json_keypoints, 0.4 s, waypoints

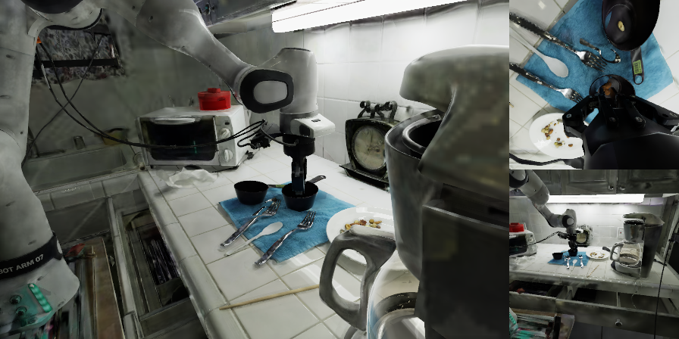R 593 -169 33, 0 0 -100, 70 72 0, 22. Camera 162 -696 374, 47 81 -36, 85 -52 -7
{"arm": {"points": [593.1, -169.3, 153.2, 577.9, -184.4, 33.2, 607.3, -154.0, 33.1]}}

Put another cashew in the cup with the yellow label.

{"arm": {"points": [594.3, -171.0, 194.6, 581.8, -189.3, 74.7, 608.9, -156.7, 74.4]}}
